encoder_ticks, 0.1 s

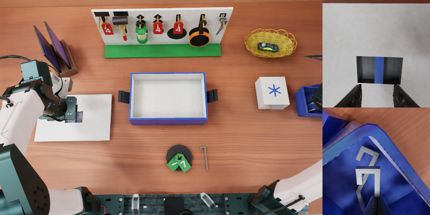R joints -38 117 79 -47 1 3, 306 -491 35, 6 -7 -100, -65 -76 2, 4. L joints 15 92 55 -45 0 15, 286 332 69, 14 4 -99, 2 -100 -4, 33. Camera 56 26 795, 32 1 -95, -1 -100 -1
1621,3374,2949,1508,2064,2077,4,2222,3098,2676,1541,2044,2223,33

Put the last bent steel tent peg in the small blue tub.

1619,3383,2967,1508,2062,2085,0,2222,3098,2676,1541,2044,2223,32
